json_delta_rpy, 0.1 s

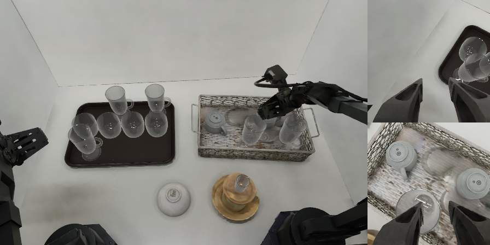R 382 -267 190, 44 26 -86, 43 -90 -5, 31. L 232 424 292, 61 36 -71, 51 -86 0, 30. Camera -105 34 832, 58 -4 -81, -7 -100 0

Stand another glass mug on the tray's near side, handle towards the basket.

{"right": {"position": {"x": 0.2, "y": 0.0, "z": 0.3}}, "left": {"grip": 0.46}}
